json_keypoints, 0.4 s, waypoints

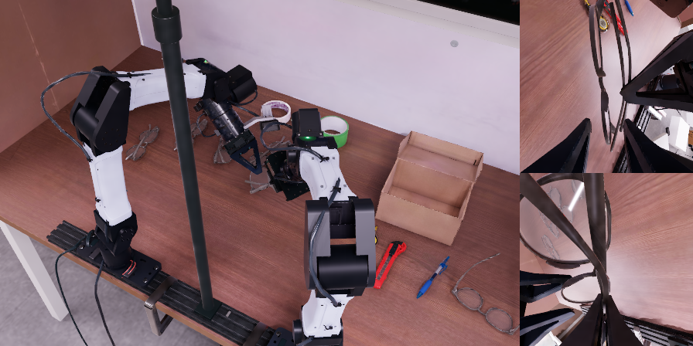R 261 -8 189, 21 56 -80, -36 -71 -60, 5. L 273 43 196, -11 -68 -72, -67 -48 56, 31. Camera -430 -374 1021, 60 35 -72, 50 -87 0
{"right": {"points": [235.2, -75.9, 284.6, 265.3, 0.5, 196.2, 256.3, -17.1, 181.3]}, "left": {"points": [287.0, 125.1, 282.3, 256.6, 30.8, 210.0, 290.3, 55.3, 181.5]}}

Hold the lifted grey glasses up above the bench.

{"right": {"points": [235.0, -77.2, 285.5, 265.2, -2.8, 195.8, 258.2, -17.1, 183.8]}, "left": {"points": [279.2, 118.7, 271.7, 257.5, 30.6, 192.6, 269.1, 41.1, 180.2]}}
